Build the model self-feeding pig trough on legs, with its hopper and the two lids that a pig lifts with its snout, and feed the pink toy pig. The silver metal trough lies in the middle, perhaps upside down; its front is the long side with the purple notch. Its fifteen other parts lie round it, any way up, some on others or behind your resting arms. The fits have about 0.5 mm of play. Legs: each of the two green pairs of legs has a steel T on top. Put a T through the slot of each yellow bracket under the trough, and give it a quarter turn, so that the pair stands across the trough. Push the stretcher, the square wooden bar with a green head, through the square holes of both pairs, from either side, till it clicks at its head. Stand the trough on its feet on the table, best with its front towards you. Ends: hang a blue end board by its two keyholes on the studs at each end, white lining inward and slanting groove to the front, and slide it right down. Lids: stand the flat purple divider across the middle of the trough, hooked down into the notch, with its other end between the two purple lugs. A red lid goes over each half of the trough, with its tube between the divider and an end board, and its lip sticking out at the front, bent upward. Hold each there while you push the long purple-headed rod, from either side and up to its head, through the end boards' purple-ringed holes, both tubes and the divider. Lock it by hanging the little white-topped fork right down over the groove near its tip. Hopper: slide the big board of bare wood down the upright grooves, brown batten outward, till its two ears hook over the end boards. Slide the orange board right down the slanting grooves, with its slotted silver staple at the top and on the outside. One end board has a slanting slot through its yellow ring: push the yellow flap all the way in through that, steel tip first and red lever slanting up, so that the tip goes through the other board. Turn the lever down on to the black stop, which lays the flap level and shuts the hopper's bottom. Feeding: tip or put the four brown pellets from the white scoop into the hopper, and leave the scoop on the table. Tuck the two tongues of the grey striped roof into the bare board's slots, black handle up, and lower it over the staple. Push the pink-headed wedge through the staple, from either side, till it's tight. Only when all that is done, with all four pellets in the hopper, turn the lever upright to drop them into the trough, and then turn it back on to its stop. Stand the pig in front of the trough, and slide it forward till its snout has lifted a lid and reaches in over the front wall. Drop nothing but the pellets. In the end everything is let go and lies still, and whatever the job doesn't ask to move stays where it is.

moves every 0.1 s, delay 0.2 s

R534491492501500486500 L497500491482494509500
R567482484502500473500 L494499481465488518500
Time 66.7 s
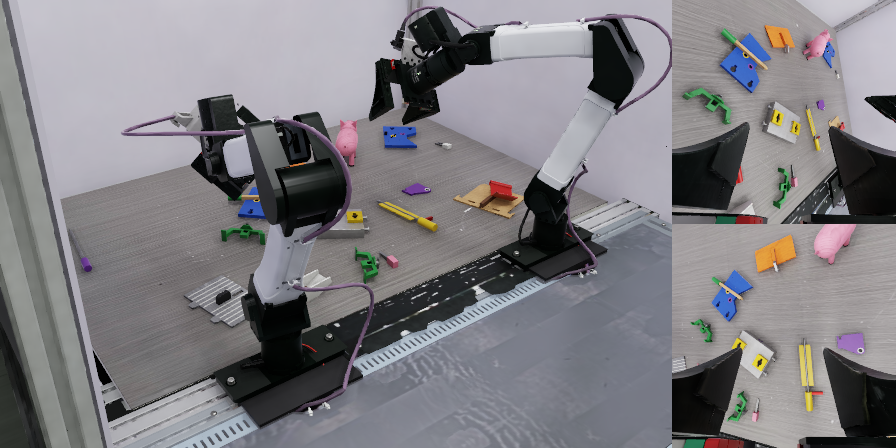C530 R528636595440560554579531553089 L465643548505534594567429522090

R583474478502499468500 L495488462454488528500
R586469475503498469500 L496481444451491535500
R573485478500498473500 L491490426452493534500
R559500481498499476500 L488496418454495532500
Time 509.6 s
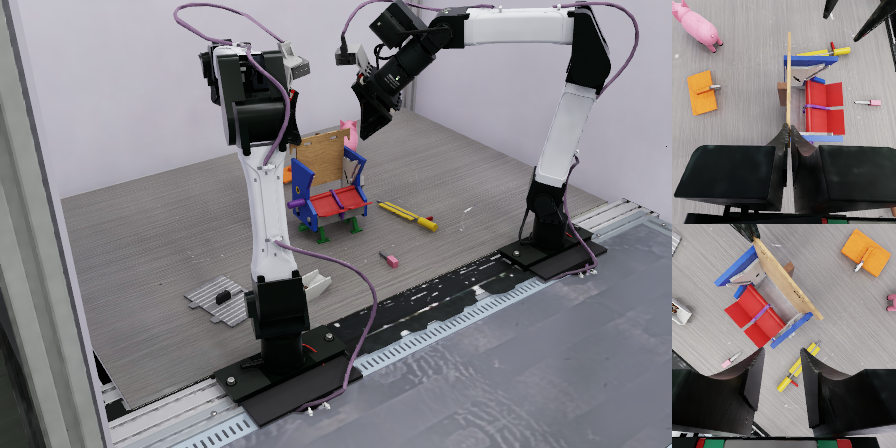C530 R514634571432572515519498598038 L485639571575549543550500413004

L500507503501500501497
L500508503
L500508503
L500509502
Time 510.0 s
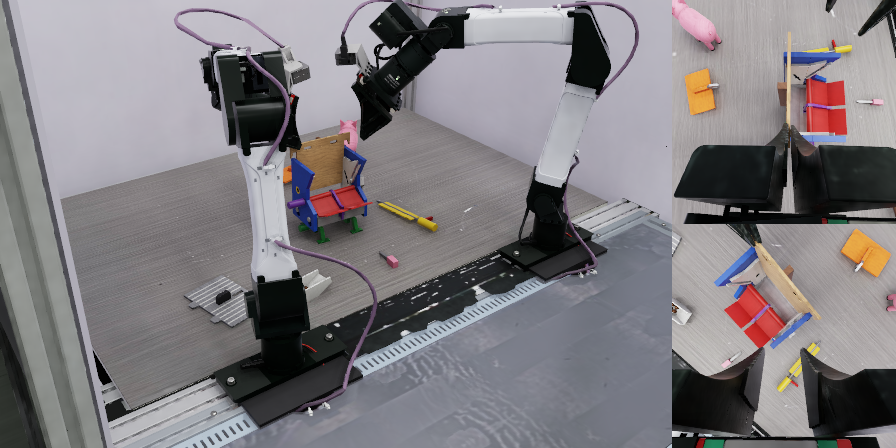C530 R514634571432572515519498598038 L485642571575549543550499413004

L500509501500501501497
L500510501
L500507501
L500507501
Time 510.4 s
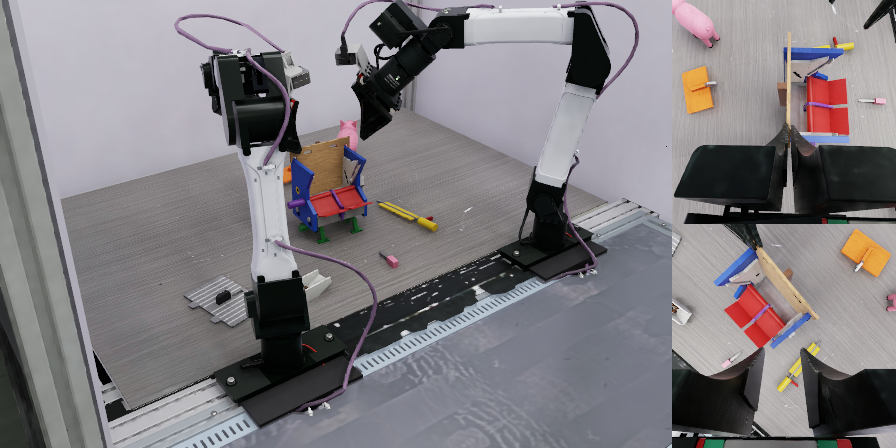C530 R514634571432572515519498598038 L485643571575550543550499414004

L500506501
L501506501
L500506501
L500505501
L500504501
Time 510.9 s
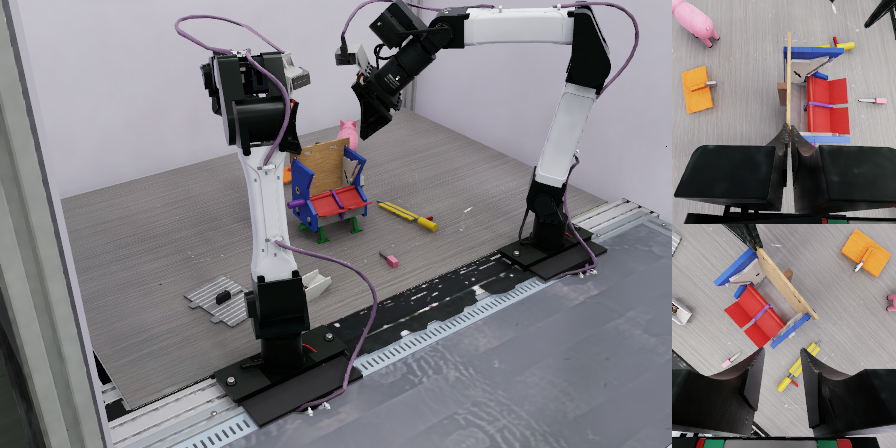C530 R514634571432572515519498598038 L485644571575550543550500414004

L500504501
L500504500
L500504500
L500504500
L500504500
L500504500
L500504500
L500503500
L500502500
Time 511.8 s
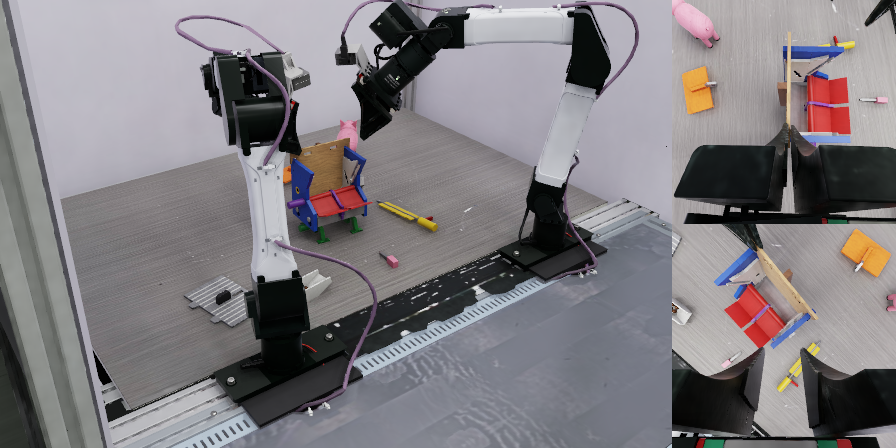C530 R514634571432572515519498598038 L485644571575550543550500413004

hold
hold
R499480523501512504500 L499500500499499500532
R498459547503524507500 L499500500499499500532
R477456570505531513500 L500493498500501499528
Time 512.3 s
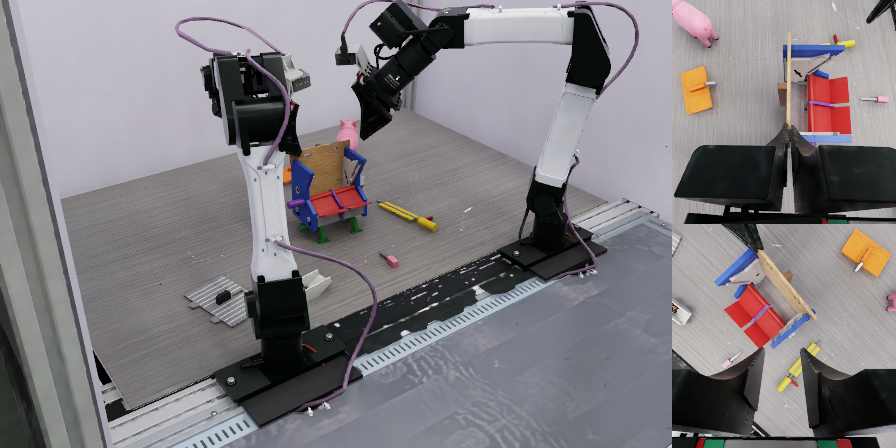C530 R514633571432571515519498598038 L484645571575550543550500413007

R460470585506534516500 L502485496501502497500
R453509582504531511496 L498480490500503496500
R451533578502528508500 L495477485499502496500
R459553570501524506495 L487471483499501495500
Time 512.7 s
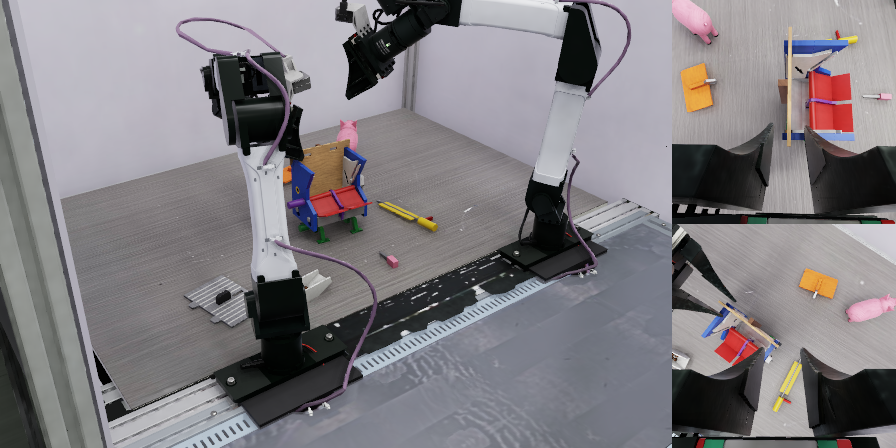C530 R505620591428559537545499589038 L484646570575551542549500413034

R466561566502522506500 L482468482499501495500
R473564556503518507500 L484452480504499496500
R479571547503516506500 L487439479508498497500
R486568533502512505500 L492430470510496498500
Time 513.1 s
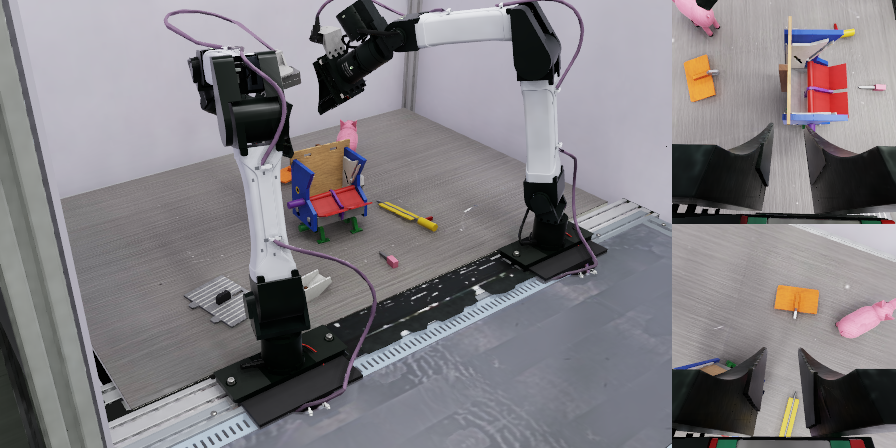C530 R493639610436558550561501579033 L476640568573553543550501414034

R489559523503509505500 L493416465513495500500
R495546515503507505500 L494418464514494501500
R499539511503506504500 L495429465512494501500
R504537508502505502500 L498450471508495499500
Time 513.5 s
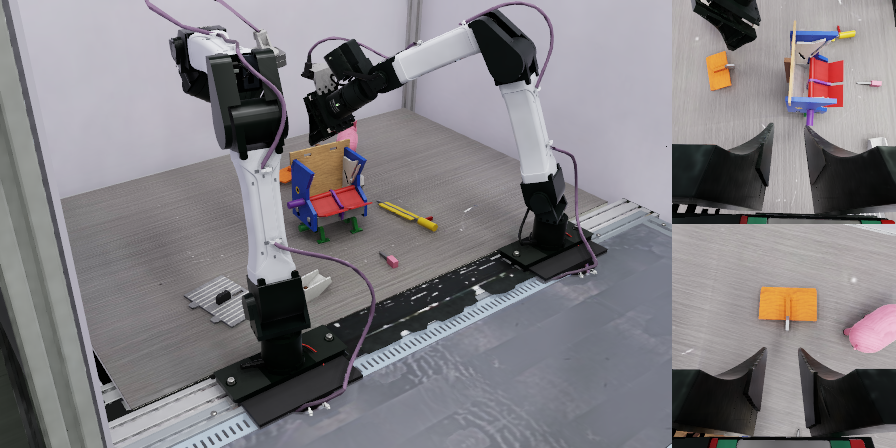C530 R490660615438558553566502575033 L470625561568552552556510418034

R507540506501504499500 L498463478506496498500
R501536508501503498500 L501472485504498498500
R494531511501502497500 L504476489504499497500
R495522511502502498500 L507478491504500497500
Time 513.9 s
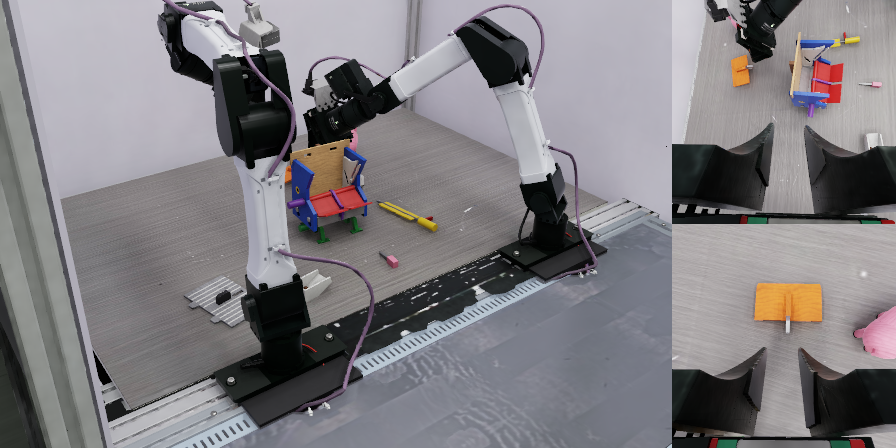C530 R489668616438557554567502574033 L467617555563550559560516422034

R497511510 L508478492504500498500
R499501509503502500500 L508478492504500498500
R499497509503502501500 L507478492504500498500
R500498508503502500500 L507480493504501497500
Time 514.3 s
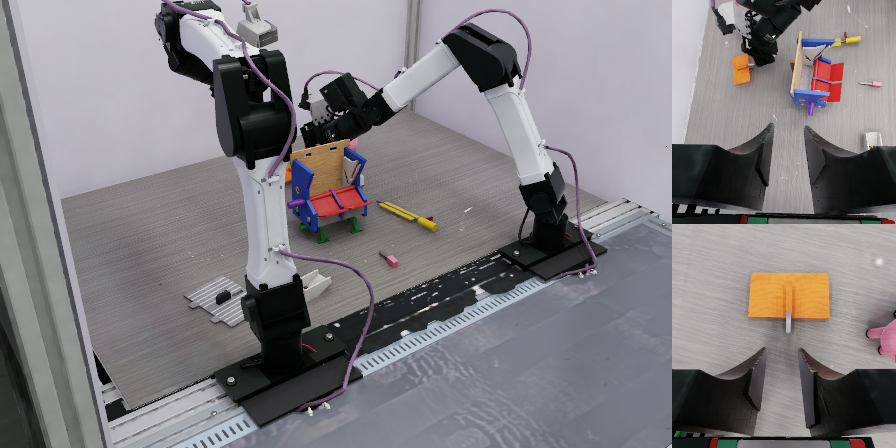C530 R488674616439559553567502574033 L467616555563550559560516422034

R501500508503502500500 L506485495502501497500
R502501507 L504493498501501497500
R502501506
R502503504 L500503500
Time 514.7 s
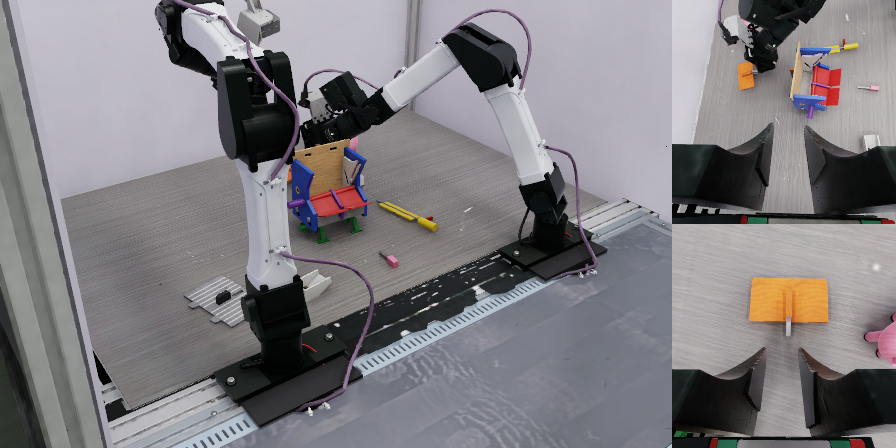C530 R487673617439557555567501574033 L469610553564547561560519422034

R502504502 L499503501
R501504500 L499504501
R501502499 L499504501
L499504501
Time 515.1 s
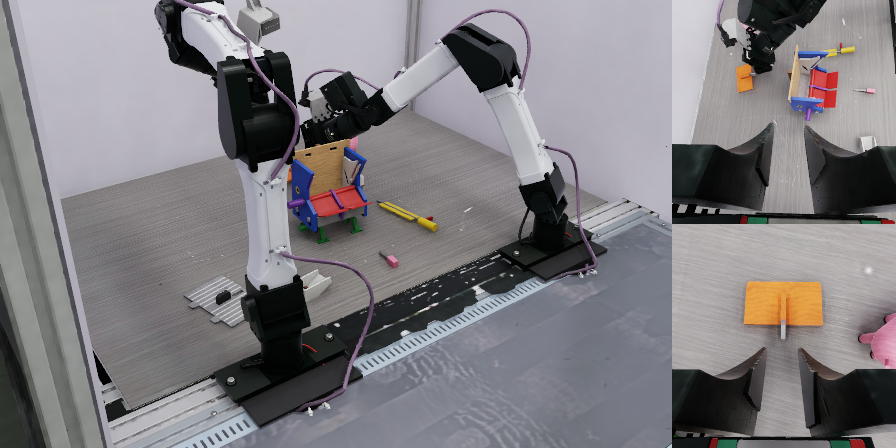C530 R488673619440557556568500573033 L469610553565547561560518422034

L499503501
L499503501
L499503501
L499503501
L499503501
L499503501
L499503501
L499503501
L499502501
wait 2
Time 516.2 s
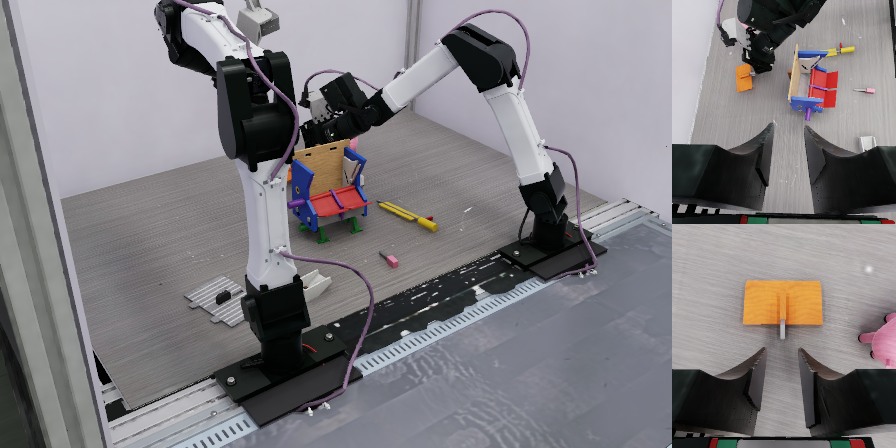C530 R488674619440557556568500573033 L469610553565547560560518422034

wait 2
R496505503
R493508506
R490511508
R490510508
R490506509
R490502508
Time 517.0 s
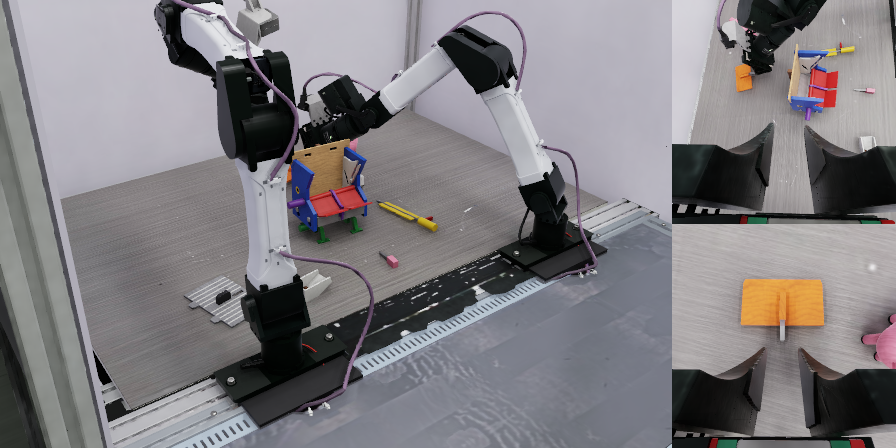C530 R487677620441558556568499573033 L469611553565547560560518422035

R488500509501499503500
R488502508
R489504507
R489505506
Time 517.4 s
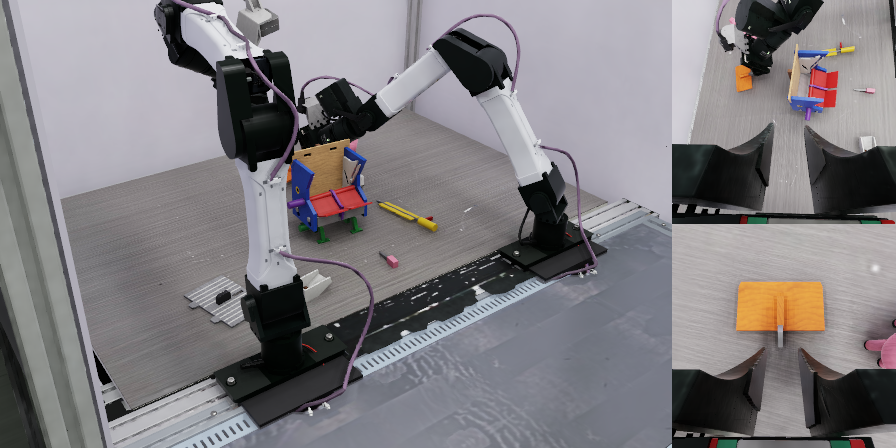C530 R486678621441558557569500572033 L469611553565547560560518422035

R490502505
R491500504
R492498503
R492497502
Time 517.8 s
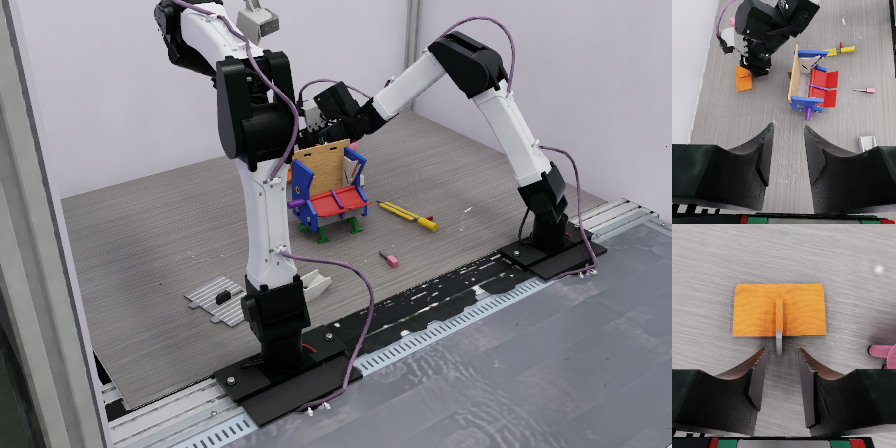C530 R485680622441558557569499572033 L469611553565547560560518422035

R492498502
R493498502
R494499501
R497499500
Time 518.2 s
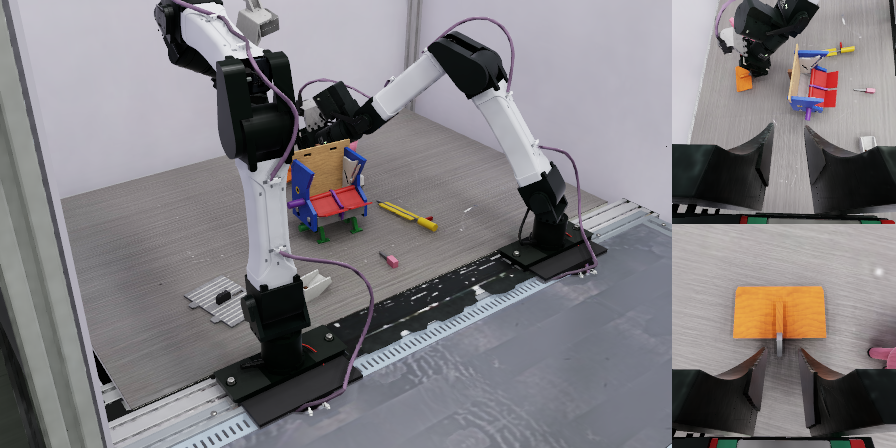C530 R484680623440557556569500573033 L469611553565547560560518422035

hold
hold
hold
hold
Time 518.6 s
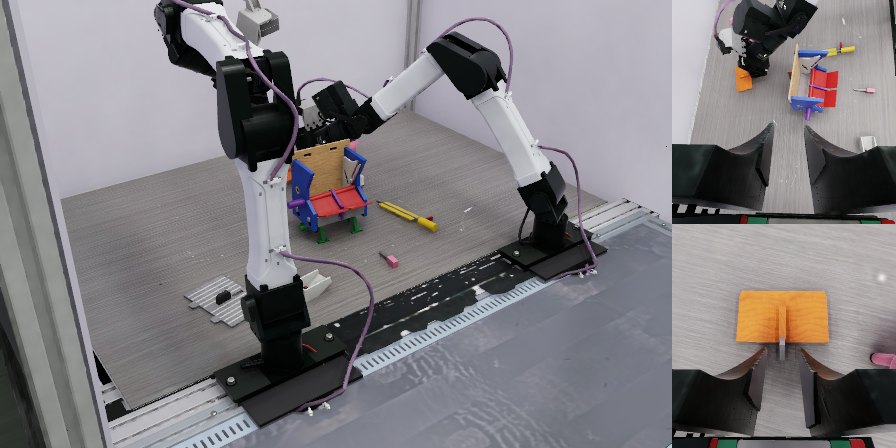C530 R483679623439557556568500573033 L469611553565547560560518422035

hold
R500501500500500499467
R500501500500500499467
R500501500500500499479
R501501500
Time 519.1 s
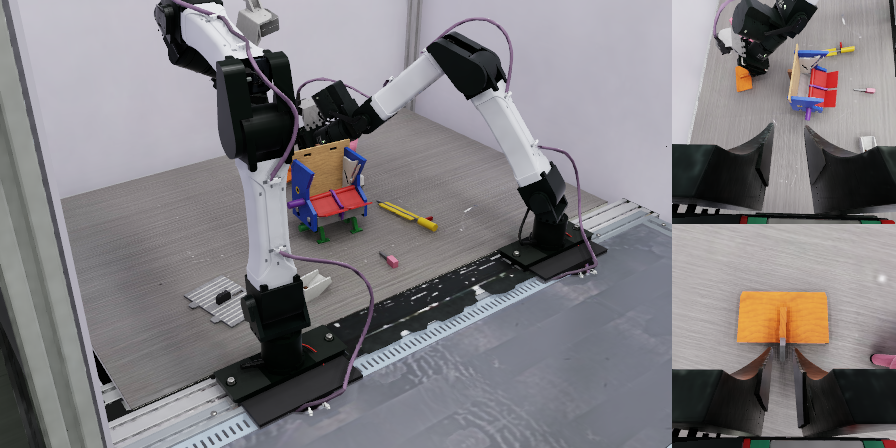C530 R483679623439556556568500574005 L469611553565547560560518422035

R502501499
hold
R502501499
hold
R502501499
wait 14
R504488498499501498495
R508476496498501496495
R507464496498500496495
R504454497500500499495
